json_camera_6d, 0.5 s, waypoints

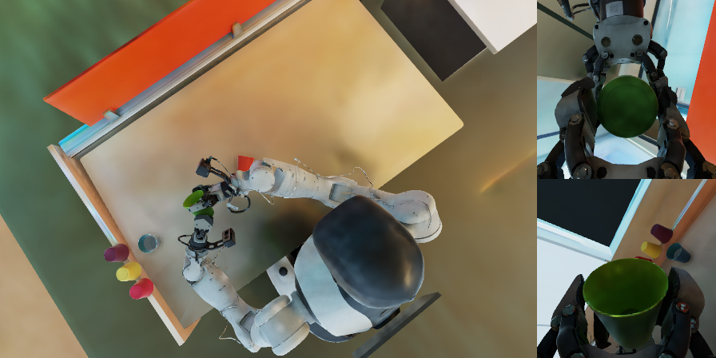R -247 76 1050, -93 35 10, -7 -44 90, 84. L -211 103 1072, 26 -86 -44, -12 -48 87, 65. Camera 1454, 0 -12 -99
{"right": {"position": [-0.247, 0.076, 1.050], "rotation": [-0.362, -0.827, -0.431, -0.069, -0.437, 0.897], "gripper": 0.084}, "left": {"position": [-0.211, 0.103, 1.072], "rotation": [0.959, 0.167, 0.229, -0.123, -0.485, 0.866], "gripper": 0.065}}

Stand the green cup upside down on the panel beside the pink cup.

{"right": {"position": [-0.247, 0.054, 1.061], "rotation": [-0.456, -0.713, -0.533, -0.091, -0.559, 0.824], "gripper": 0.102}, "left": {"position": [-0.217, 0.148, 1.091], "rotation": [0.992, 0.097, 0.074, -0.023, -0.445, 0.895], "gripper": 0.024}}
